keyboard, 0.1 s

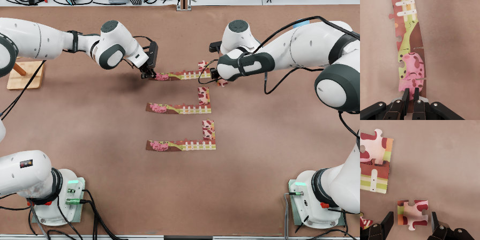R 192 1012 600, 0 100 -1, 97 0 25, 63. L -148 1022 628, 37 93 -4, -9 0 -100, 12. Camera 1038, -1 94 35, 100 2 0

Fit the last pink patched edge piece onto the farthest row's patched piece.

R> f2 x1
